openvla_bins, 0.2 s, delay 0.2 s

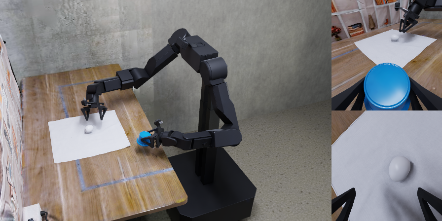R -418 46 2009, 3 100 -4, -92 4 40, 98. L -108 138 1822, -93 -3 37, 35 -45 82, 63. Base. Camera 1243, 0 -83 -56

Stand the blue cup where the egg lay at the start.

150 117 117 105 186 88 254 112 102 150 121 146 163 135 128 128 128
